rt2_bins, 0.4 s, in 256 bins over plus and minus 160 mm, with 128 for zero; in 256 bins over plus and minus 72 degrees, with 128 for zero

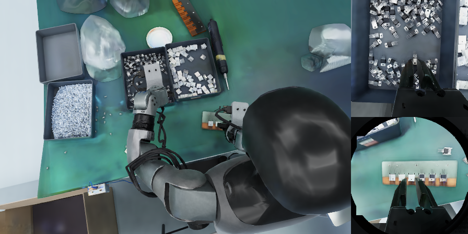R 175 -40 31, 47 -1 -88, -27 -95 -13, 17. L 352 171 14, 51 1 -86, -1 -100 -1, 9. Camera 38 160 756, 26 -5 -96, -19 -98 0

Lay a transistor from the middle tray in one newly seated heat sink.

0 147 142 149 152 127 137 204 127 128 134 128 129 128 254
